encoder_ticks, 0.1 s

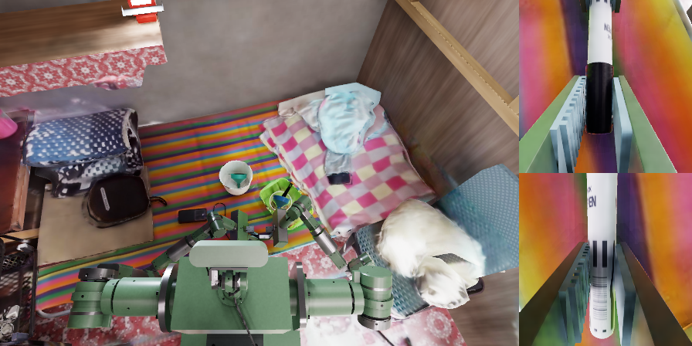R joints 123 -76 -128 -98 44 105 -44, 335 -137 26, 0 24 -97, 100 1 0, 15. L joints -98 -95 147 -103 -22 79 29, 334 -53 27, 0 -59 -81, -100 -1 1, 17. Camera -117 -45 1359, 51 -2 -86, 0 -100 2
3452,1183,597,931,2545,3247,1552,15,936,971,3726,881,1797,2947,2375,17

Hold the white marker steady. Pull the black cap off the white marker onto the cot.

3462,1180,605,912,2551,3272,1566,0,937,960,3718,857,1806,2980,2377,0
